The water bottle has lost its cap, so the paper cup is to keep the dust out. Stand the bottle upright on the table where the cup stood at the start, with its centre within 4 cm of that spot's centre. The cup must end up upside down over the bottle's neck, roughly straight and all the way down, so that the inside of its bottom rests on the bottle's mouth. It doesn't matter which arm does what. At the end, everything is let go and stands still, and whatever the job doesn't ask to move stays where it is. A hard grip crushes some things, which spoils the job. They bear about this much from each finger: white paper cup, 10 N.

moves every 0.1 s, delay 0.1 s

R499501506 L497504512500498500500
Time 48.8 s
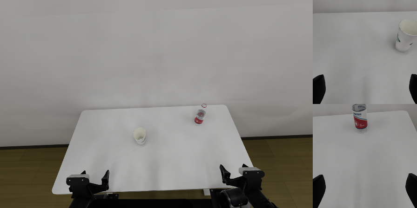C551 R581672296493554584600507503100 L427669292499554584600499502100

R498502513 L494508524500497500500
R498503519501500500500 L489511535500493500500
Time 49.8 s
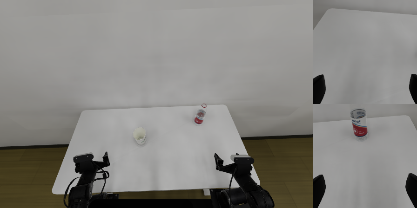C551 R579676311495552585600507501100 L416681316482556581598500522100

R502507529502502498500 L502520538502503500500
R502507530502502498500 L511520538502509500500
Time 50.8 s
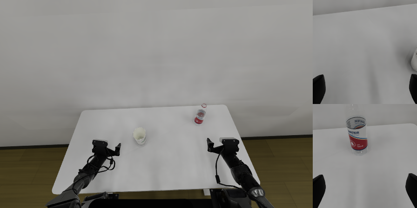C551 R578685336495548587600506502100 L429698339514556582599499483100

R491517536505488497500 L531504511507524498500
R492518536506487498500 L530503508507524498500
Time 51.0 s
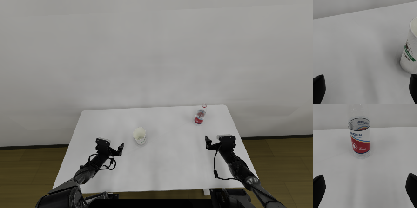C551 R577689342492547588600504507100 L434699340525553581596498471100

R493517537507487499500 L529503505507524498500
R496516538509488499500 L527504502507523497500
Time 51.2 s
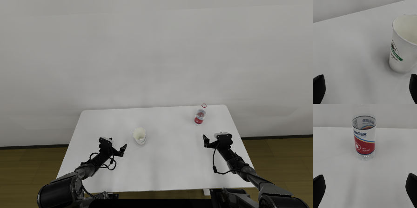C551 R576693347486547587599504513100 L439700341537551578591498458100

R499514536509488499500 L525504500506522496500
R500509526508491499500 L517502500505516497500
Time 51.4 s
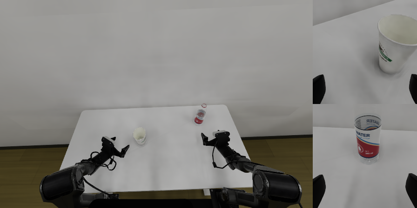C551 R576697352481544588598504519100 L443701341547548574585498447099

R503508521507492499500 L513502499504514497500
R504509518506494499500 L511504498504513497500
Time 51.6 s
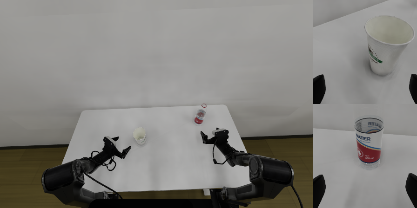C551 R576699356477541588597503524100 L446702341555545570580498439099

R505509517505494499500 L510504497504512497500
R504508514504495500500 L509503497503511498500
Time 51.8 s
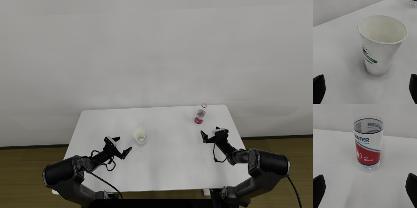C551 R577701359475539589597502526100 L448703340560544567575498434099

R504506511504496500500 L507503497503509498500
R504506509504496500500 L505503498502508498500
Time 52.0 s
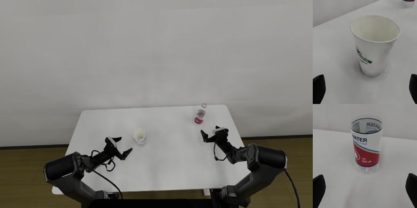C551 R578702360473537589596502528100 L449704339564542564571498430099

R504505508503497499500 L504503498502507498500
R503505508503497499500 L503502498502507498500
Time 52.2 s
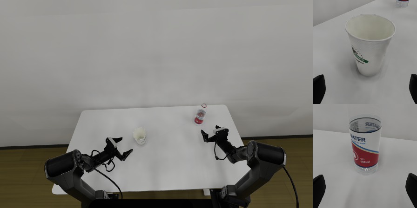C551 R579703362472536589596502529100 L450704339567541562568498427099

R503505508503497499500 L503503498502506498500
R503504507503497500500 L503502498501506498500
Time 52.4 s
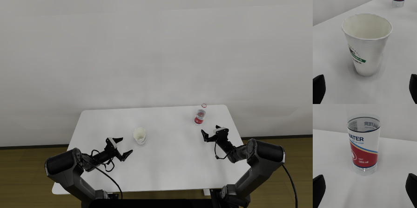C551 R579704362472536589596502530100 L450705338569541560566499425099

R502502505502498500500 L503501499501504498500
R501501503
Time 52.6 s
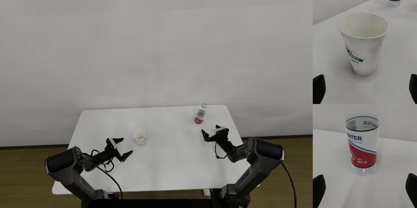C551 R580705363471535589595502531100 L450706338571540558563499423099

R500500502
R499500502
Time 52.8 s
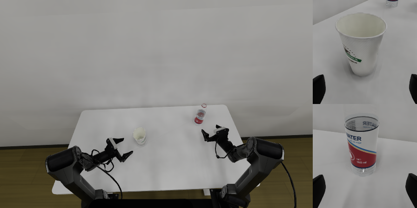C551 R580705363471535589595502531100 L451706337572540557562499422099

R499500502
R499500502
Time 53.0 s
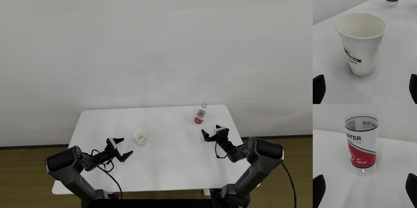C551 R580705363471535589595502531100 L451706338572539557562498422099

hold
hold
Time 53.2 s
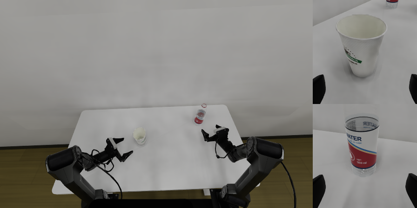C551 R580705364470534589595502531100 L451705338573539557562498422099

hold
hold
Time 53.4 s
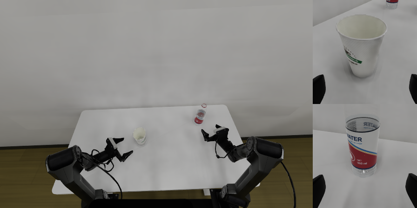C551 R580705364470534589595501532100 L451705338573539557562498422099

hold
R496507510502500500500 L505509507
R492514521503500501500 L511518515501500499500
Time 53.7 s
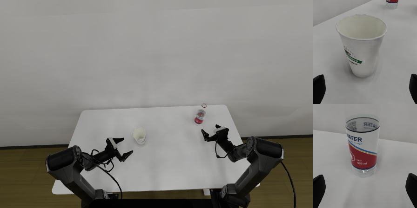C551 R580705364470534589595501532100 L451705338573538557562498422099

R488518531504500501500 L518522523
R488517537504501501500 L523521528503498499500
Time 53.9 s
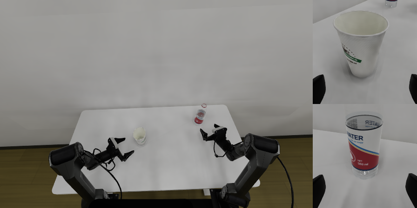C551 R578708368468532589594501533100 L453709340574538556561498421099

R490513533504501501500 L521517525503498499500
R491509532504502501500 L522512524502498499500
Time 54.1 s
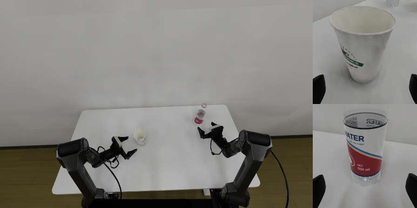C551 R576711373468530590594501534100 L457713344574537556561498421099

R491506529503502501500 L521508522502498499500
R492504527503502501500 L520505520
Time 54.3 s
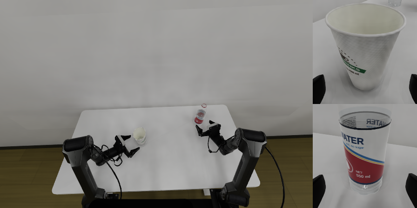C551 R574713378468528590594500533100 L460715348574536557561499421099

R493503523502501501500 L517504517501498498500
R496503515 L511502512
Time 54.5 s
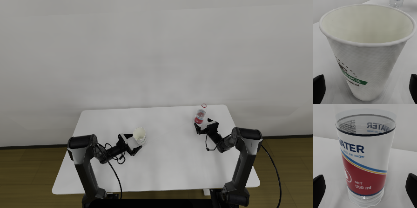C551 R573714383468526591594500533100 L463716351574536557561499421099

R497503512 L509501510
R497503511 L509500509
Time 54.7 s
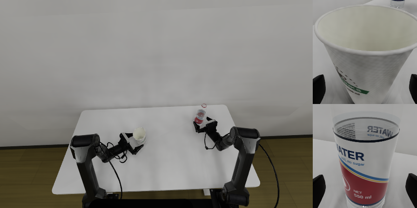C551 R572714385468525591594499534100 L465717352574535557561499421099

R497504511 L509500509
R498504510 L508501508
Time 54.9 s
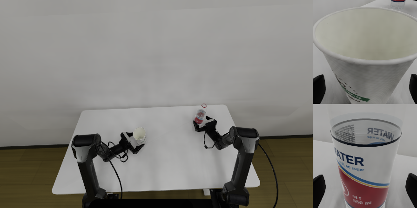C551 R571714387467524591594499534100 L467717354574534558561500421099

R498504509 L507501507
R498504508 L506502507
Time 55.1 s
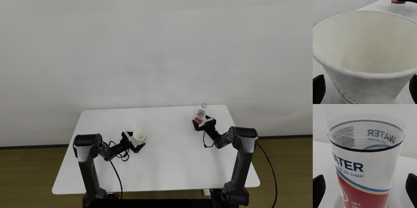C551 R571714389467524591594499534100 L468716355574533558561500421099

R498503506 L504502505
R499503505498502501490 L503503504499499500486
